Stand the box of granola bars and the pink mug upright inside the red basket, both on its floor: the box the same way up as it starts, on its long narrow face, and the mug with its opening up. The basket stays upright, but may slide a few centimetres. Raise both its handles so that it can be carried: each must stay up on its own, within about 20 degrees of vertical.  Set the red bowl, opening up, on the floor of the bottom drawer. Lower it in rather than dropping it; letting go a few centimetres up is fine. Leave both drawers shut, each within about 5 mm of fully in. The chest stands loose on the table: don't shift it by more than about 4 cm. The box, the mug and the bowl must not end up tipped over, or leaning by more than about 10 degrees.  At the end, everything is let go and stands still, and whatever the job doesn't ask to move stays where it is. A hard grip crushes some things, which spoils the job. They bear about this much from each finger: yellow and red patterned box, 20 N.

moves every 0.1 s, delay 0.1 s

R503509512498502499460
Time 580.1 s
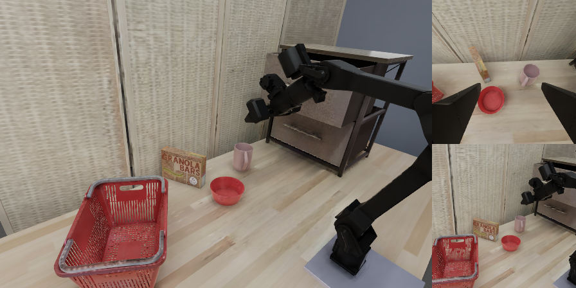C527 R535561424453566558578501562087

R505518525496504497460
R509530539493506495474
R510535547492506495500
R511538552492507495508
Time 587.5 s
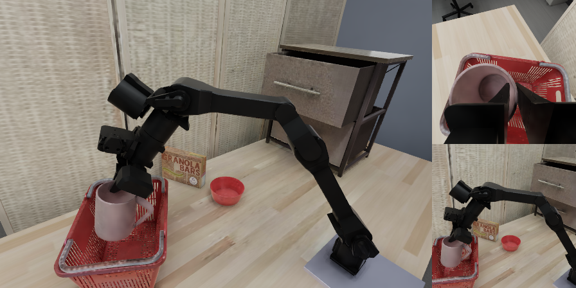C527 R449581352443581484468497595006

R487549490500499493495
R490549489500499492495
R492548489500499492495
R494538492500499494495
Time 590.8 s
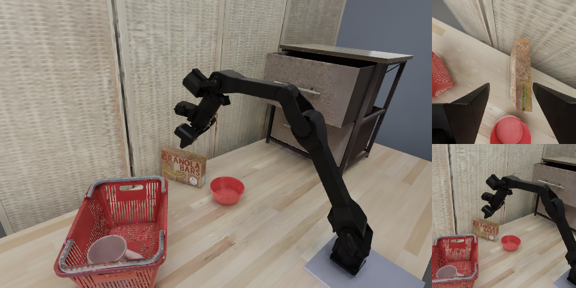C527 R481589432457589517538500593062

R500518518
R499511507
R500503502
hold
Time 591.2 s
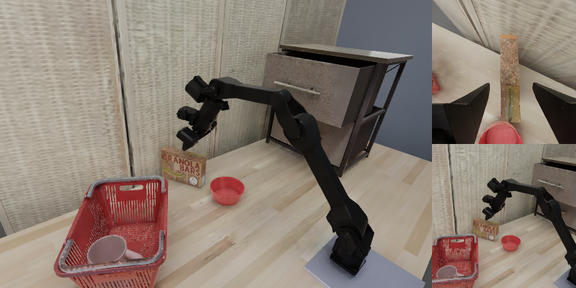C527 R481595438458589517539501592062

hold
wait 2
R498511500500500500488
R497523502500500500488
R496530501
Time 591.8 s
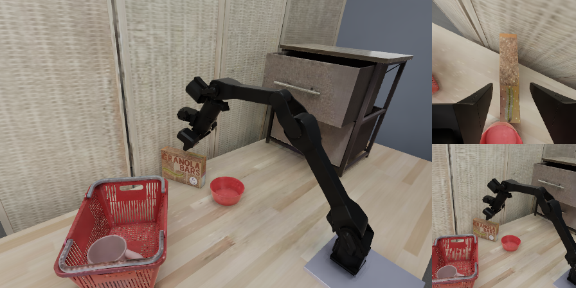C527 R481598438458589517539501592049

R496530501500499500505
R497525501
R498518502
R499509500
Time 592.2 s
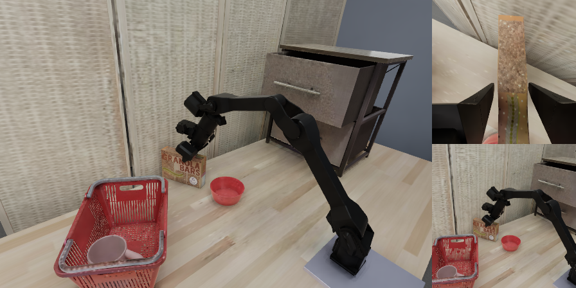C527 R480608439458589517539501592049

R500503500
hold
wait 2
R500499500500500500495
R500499499500500500495
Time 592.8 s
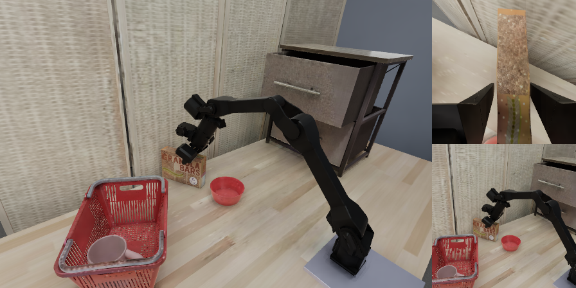C527 R480610439458589517539501592048

R499499500500500500492
R500500500500500500492
R500500501500500500492
R500501499500500500492
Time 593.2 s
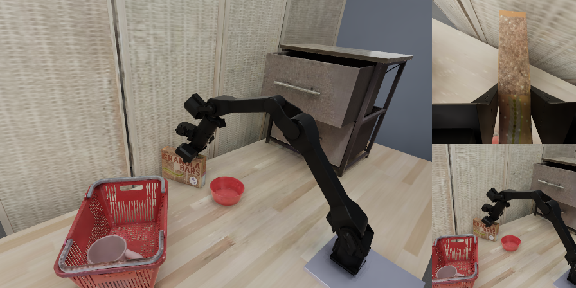C527 R480610439458589517539501592032

R499483495500500500492
R500466490500500500494
R499463490
R499469493
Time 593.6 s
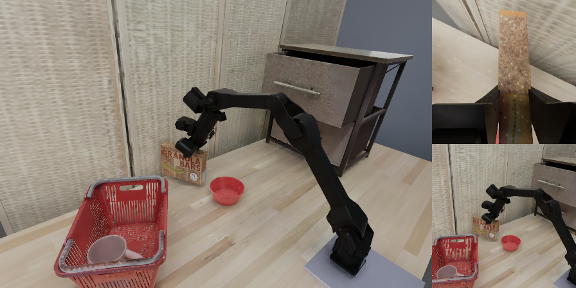C527 R480602436458589517538501592025

R499485496
R500495498
R500501500
hold
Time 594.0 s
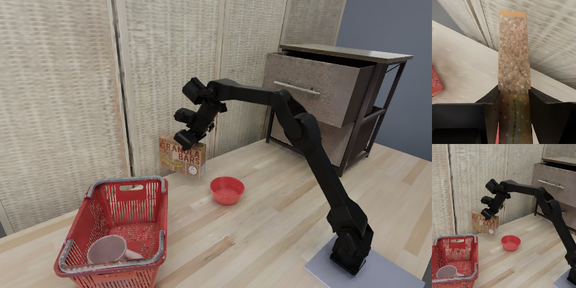C527 R479596435458589517538501592025

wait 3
R498489487500502502500
R497478474500503504500
R495467458501504506500
R495460450501504507500
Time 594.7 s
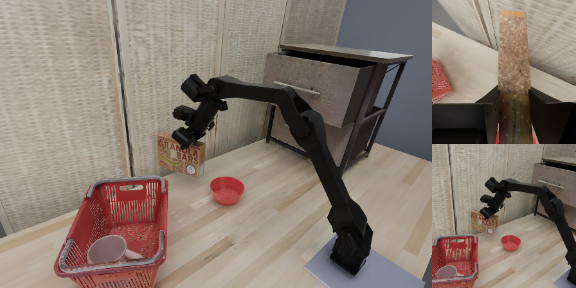C527 R479591428456588518541502591025

R493458445500505508500
R492458444499505509500
R490463443497507509500
R488465441496508509500
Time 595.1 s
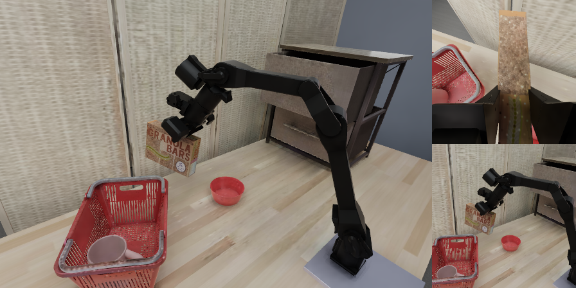C527 R475574406447582522547506588025

R483475439494510508500
R478482438492512508500
R474499438491513506500
R472511439491515505500
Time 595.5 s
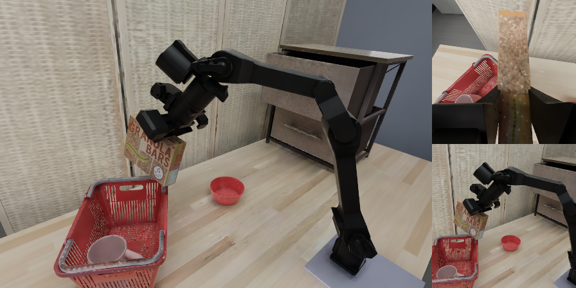C527 R468565381442578524558518580025

R478523449497512499500
R484529459502508493500
R492526475506504491500
R496521485507502492500
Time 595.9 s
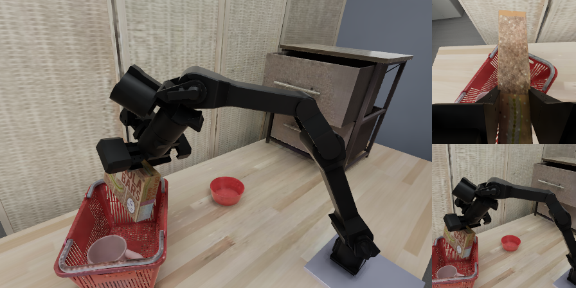C527 R460574362449580531569517570025

R499511495504501496500
R500503499
hold
hold
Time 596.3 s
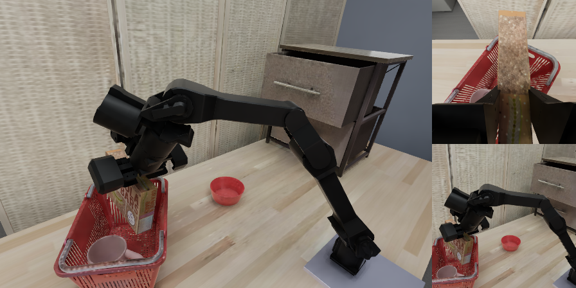C527 R459578359454581536571510570025

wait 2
R497517499499501497500
R494534497499502495500
R492548497499503492500
R491553496499504491500
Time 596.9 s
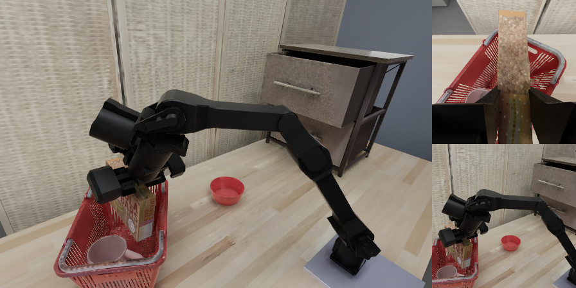C527 R458586359458584536572507569025

R492545498499503493500
R494537498499502495500
R497526498500502496500
R498519499500502497500
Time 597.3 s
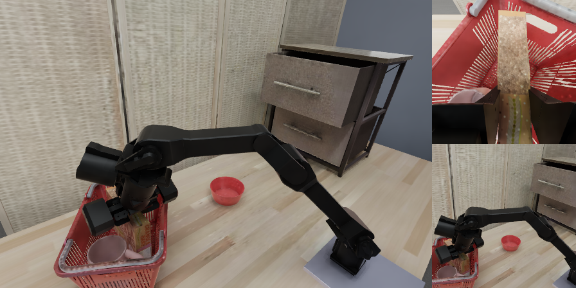C527 R456603358468587536575501566025

R499509500
R500502500
hold
hold
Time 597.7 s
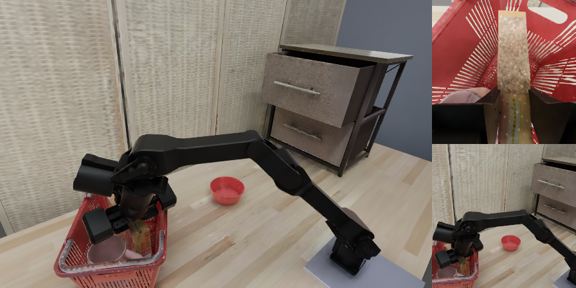C527 R456607358470588537576499565025

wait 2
R500500501500500500521
R500499500500499500521
R500485500500499503511
R500472500500498506500
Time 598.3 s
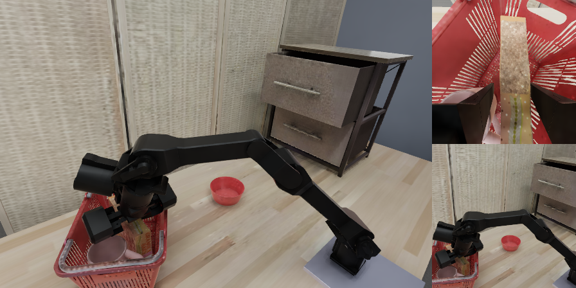C527 R456606358469588537576499565047

R501463495501493507500
R502461490501489507500
R504471471502475507500
R506479454504462506500
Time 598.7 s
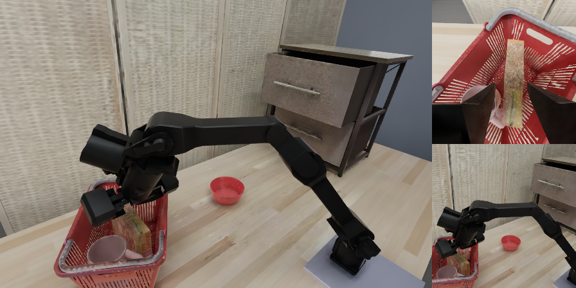C527 R456592355457584533567506574045

R506488444506455505500
R505489441506455504500
R503493449506461504500
R501498456505466503500
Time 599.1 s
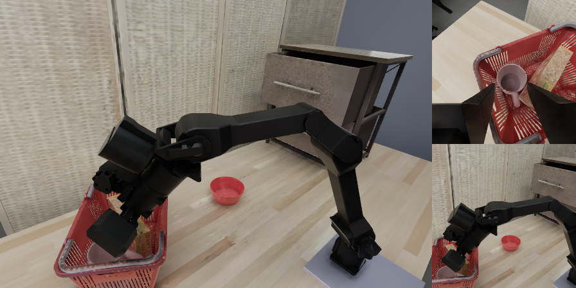C527 R457587333439579505513504599045

R498504471504477502500
R495508481502485502500
R497507491501493501500
R499503497
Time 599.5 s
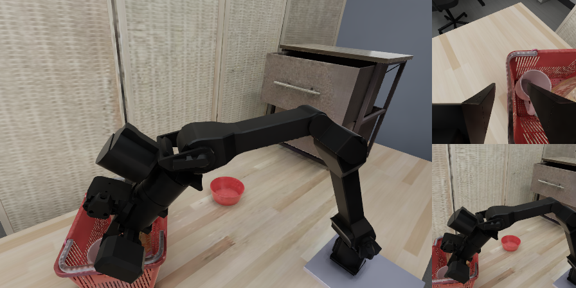C527 R456588323438578490484500599045

hold
hold
hold
R495508500500500499485
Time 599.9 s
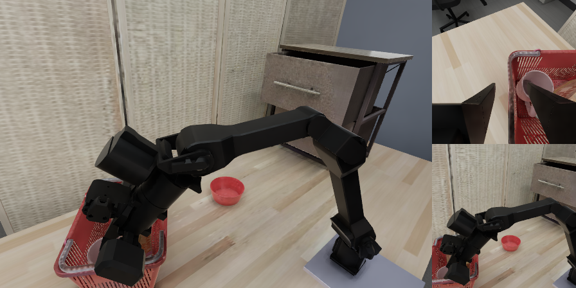C527 R456589322438577489483500598045

R490517499500500499485
R489519499500500499495
R491516498500500500507
R495507500
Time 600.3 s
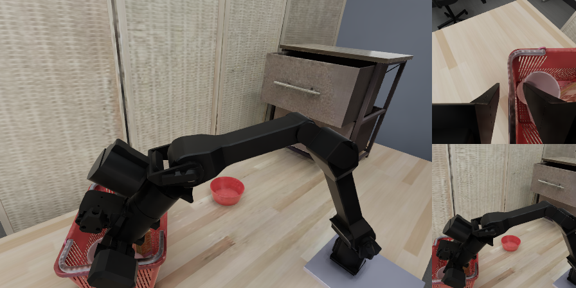C527 R453595322438578490483500599031

R499503499
hold
hold
hold
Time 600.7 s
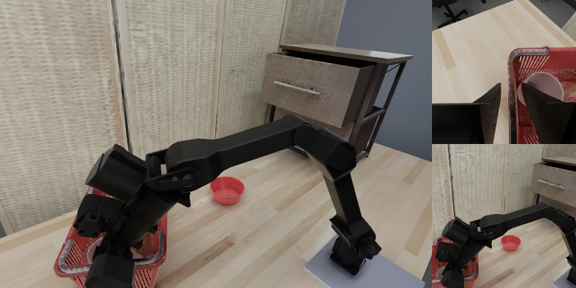C527 R452596322438578490483500599029

hold
R500500499500499500471
R500500500500500500471
R500500500500500500485
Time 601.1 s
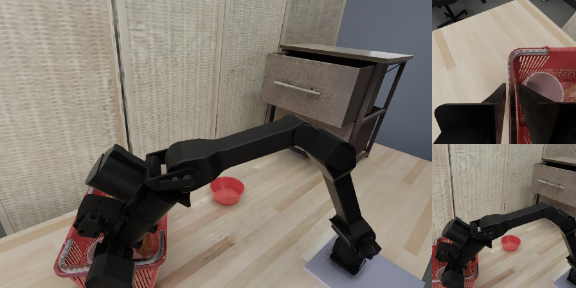C527 R452596322438578489483500599011

R500500500500500500494
R500500501500500500494
R500500500500500500494
R499494501490500498494
R499488501480499496494
R499485503473500495494
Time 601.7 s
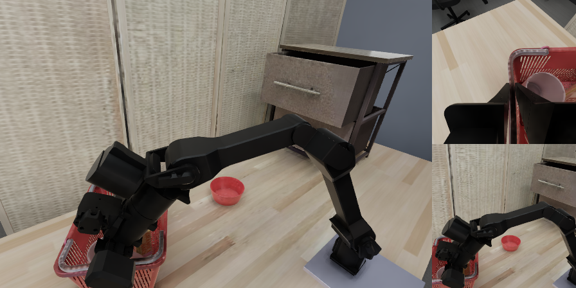C527 R452595322440578483483508598006

R499485504471500495494
R499488503476500496494
R499490503482500497494
R500496501492500498494
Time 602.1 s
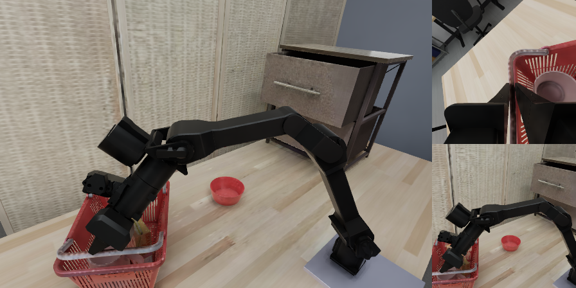C527 R451590323444571457486543589006

R500498501
hold
hold
hold
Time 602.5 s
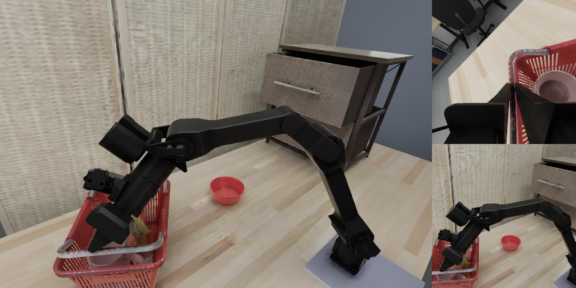C527 R451589323445570454487547587006

hold
R500500501500500500525
R500500500501500501525
R499504501511500503521
R500508502521500504500
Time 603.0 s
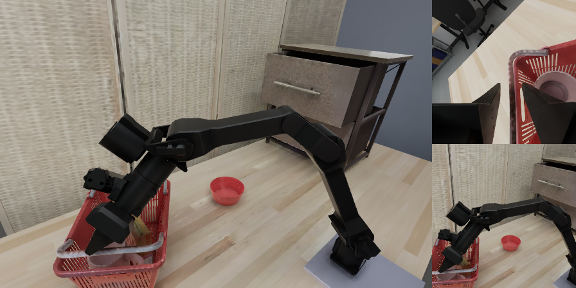C527 R451589323444570455487546588031

R499513503534500506500
R500515504540500507500
R499505510538501507500
R498496515534501506500
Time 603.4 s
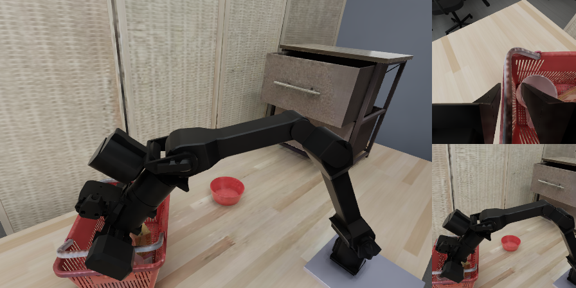C527 R451593325438578489482500598029

R496483518517500503500
R497477519502500501500
R496477524495500499500
R496480525495500499500
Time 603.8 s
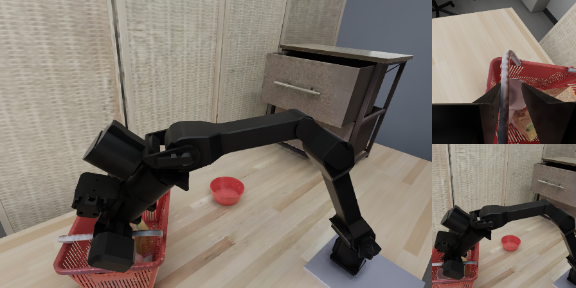C527 R450586332435576503482481596029

R496487523496500499500
R496494521496500499500
R497499513
R499500504
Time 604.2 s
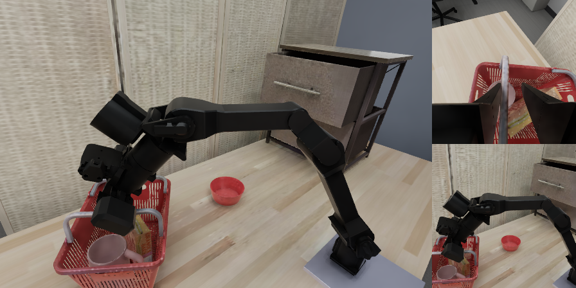C527 R448581341436577499483487598029

hold
hold
hold
hold
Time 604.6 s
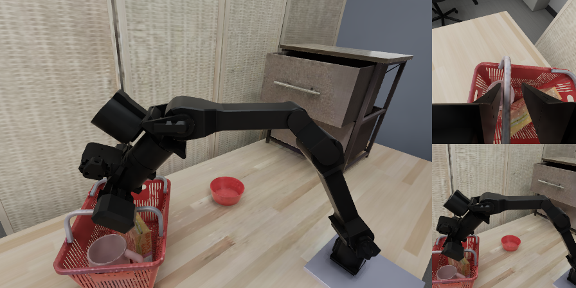C527 R448581341436577498482487598029

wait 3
R508488497
R515477495
R518472502
R518472511
R511491535497501499500
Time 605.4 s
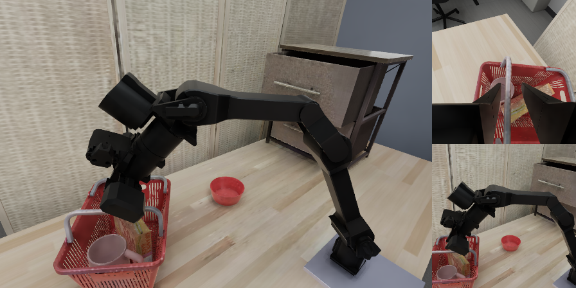C527 R453573341436577499482487598029

R504506553496501498500
R499517563495502498500
R497519562496502497500
R496521560496502497500
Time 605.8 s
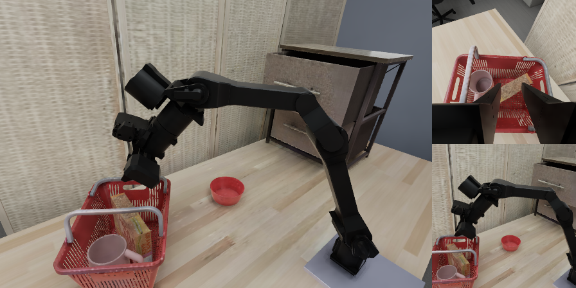C527 R455575362438578496485493599029

R495521560496502497500
R494522551497501497500
R493521543497501497500
R494517526
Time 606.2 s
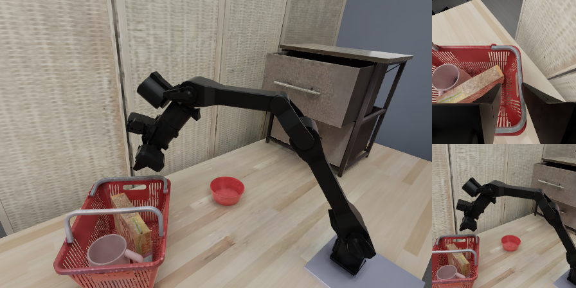C527 R453584385441580494488499599029

R494515515
R496508506
R498502501
hold
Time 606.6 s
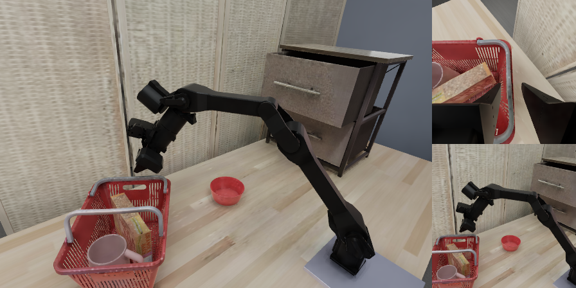C527 R451589390442581492488501599029

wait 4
R495508499499500499500
R491516498
R490518498499499499500
R492516497
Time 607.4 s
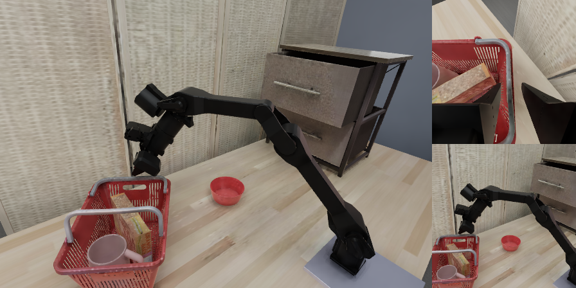C527 R449593389443582491487501599029

R495508498
R498503500
hold
hold
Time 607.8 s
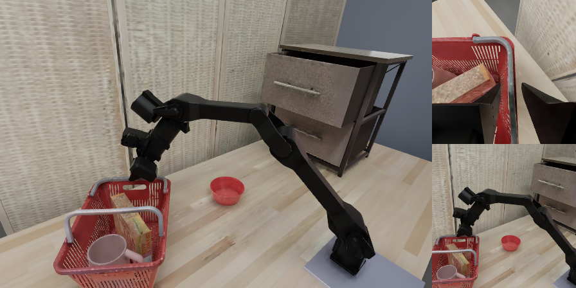C527 R447596389443582491486502599029

hold
hold
R500500500499500499471
R500500500500500499471
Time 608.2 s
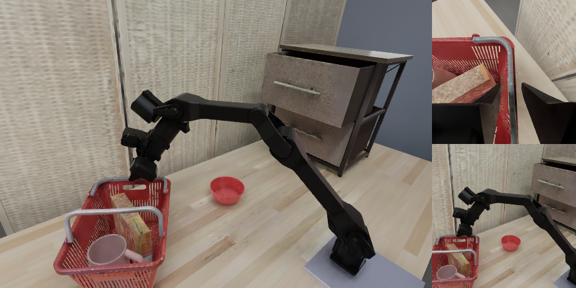C527 R447596389443582491486502599022

R500501499500500500485
R500500500500500500495
R500500500500500500495
R500500500500500500495
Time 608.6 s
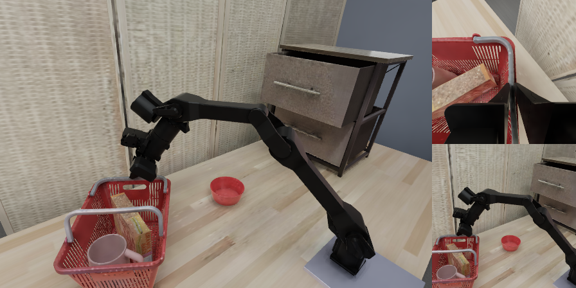C527 R447596389443582490486502599006

R501497499509500501495
R501492499519500502495
R500487497527500503495
R500485496529500504495
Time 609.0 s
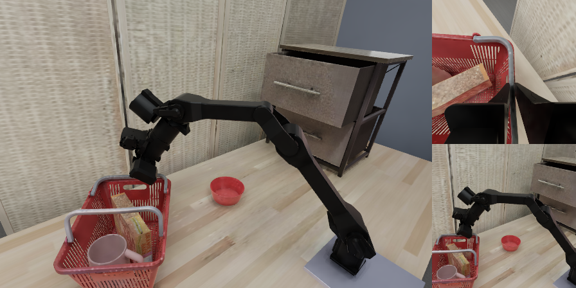C527 R447594388442581504486486598006

R501485494528500504495
R501487494528500504495
R501490495522500503495
R501493496516499502495
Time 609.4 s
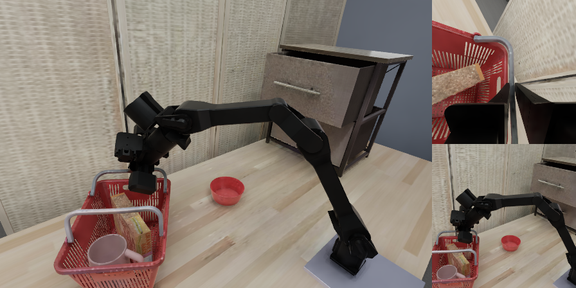C527 R447588386437571533486449585006

R500496499508499501495
hold
hold
hold
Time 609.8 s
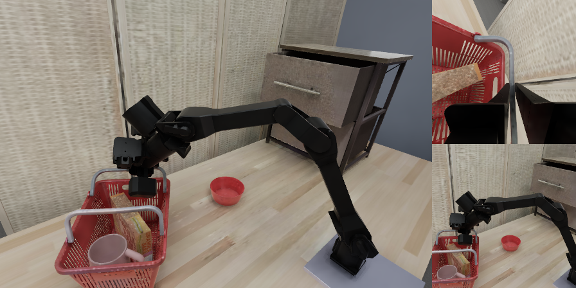C527 R447586385436566539486440579006

R500500500499501500525
R500500500498500500525
R500503500489500500521
R500508499480499500500
R500512498468499499500
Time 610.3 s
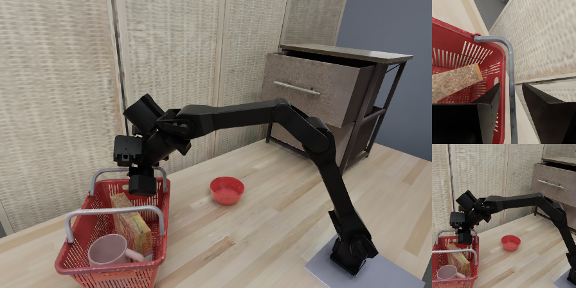C527 R447587385436569533486447584030

R500515498461499499500
R501508494462499499500
R502501489466500498500
R502488482481500498500
